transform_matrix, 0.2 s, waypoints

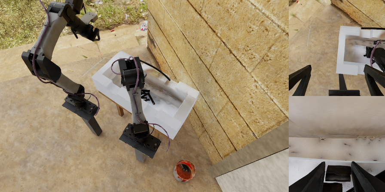R 331 -6 411, 57 -7 -82, -9 -100 2, 44. L 272 255 767, 49 0 -87, 0 -100 0, 90. Camera -252 -374 1401, 45 26 -85, 50 -87 0
right matrix: 0.820 -0.093 0.565 0.331 -0.065 -0.996 -0.068 -0.006 0.569 0.019 -0.822 0.411; gripper: 0.044
left matrix: 0.873 -0.002 0.488 0.272 -0.003 -1.000 0.000 0.255 0.488 -0.002 -0.873 0.767; gripper: 0.090

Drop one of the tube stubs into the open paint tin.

right matrix: 0.830 -0.092 0.550 0.328 -0.065 -0.995 -0.069 -0.005 0.554 0.021 -0.832 0.408; gripper: 0.039
